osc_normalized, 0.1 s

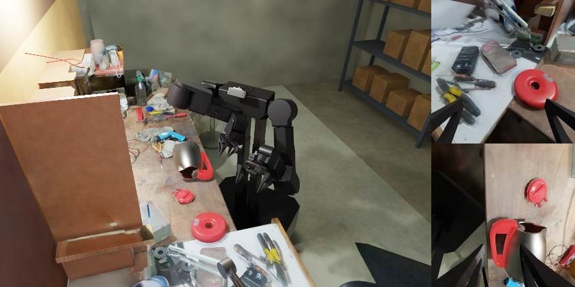R 401 41 200, 26 -25 -93, 70 -61 36, 42. L 551 238 210, 88 -7 -46, -12 -99 -7, 99. Base. Camera 1445 624 1077, -71 -43 -56, -52 86 0

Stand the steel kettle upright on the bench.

[0.000, 0.000, 0.000, 0.000, 0.000, 0.000, 0.11, 0.000, 0.000, 0.000, 0.000, 0.000, 0.000, -0.98, -0.031, -0.005, -0.008]
